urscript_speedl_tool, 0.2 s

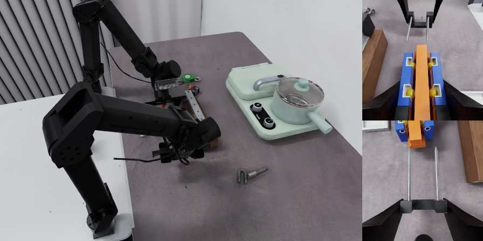R -9 636 474, -10 89 45, 98 3 18, 54. L -52 640 624, 22 57 -79, -96 0 -26, 52. Camera 687, -1 71 70, 100 1 0

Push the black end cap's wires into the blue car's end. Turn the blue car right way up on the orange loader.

speedl(in_tool([0.016, -0.002, 0.038, 0.02, -0.02, -0.09]), a=5) # right
rq_move(133) # right
speedl(in_tool([0.000, 0.000, 0.000, 0.00, 0.00, 0.00]), a=5) # left
rq_move(140) # left
